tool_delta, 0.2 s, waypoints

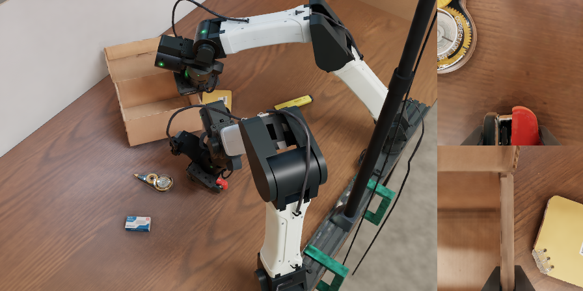R -67 854 882, -16 86 49, 95 1 30, 5. L -56 928 659, -42 87 26, 46 -3 89, 28. Camera 956, 0 78 63, 100 0 0

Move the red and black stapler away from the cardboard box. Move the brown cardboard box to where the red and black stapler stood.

R487501512498497499495 L491495508505499501472
